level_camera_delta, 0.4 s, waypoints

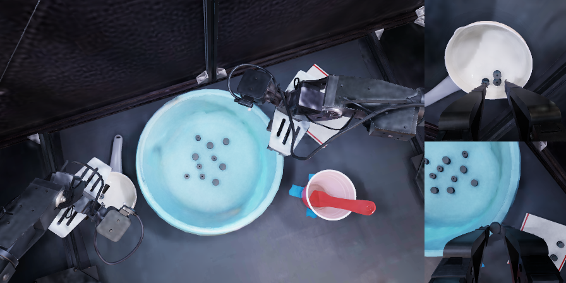R 127 623 166, -20 98 9, 41 0 91, 15. L -248 692 21, 0 100 1, -53 0 -85, 21. Camera 751, 0 98 20, 100 0 0

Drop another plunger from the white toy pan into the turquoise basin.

R493493498501499502485 L497502499499499500501
